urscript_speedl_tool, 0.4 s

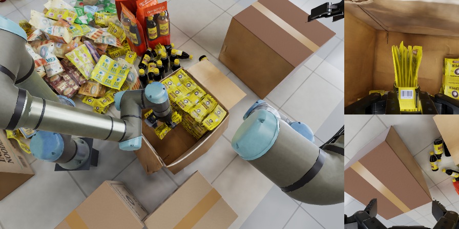R 527 501 558, -3 87 49, -100 -1 -5, 88. L -27 886 291, 11 99 -6, -68 12 72, 24. Camera 1120, -1 93 36, 100 1 0

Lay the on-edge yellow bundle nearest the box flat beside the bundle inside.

speedl(in_tool([0.000, 0.000, 0.000, 0.00, 0.00, 0.00]), a=5) # right
rq_move(0) # right
speedl(in_tool([0.013, 0.062, 0.197, 0.26, -0.02, -0.03]), a=5) # left
rq_move(255) # left
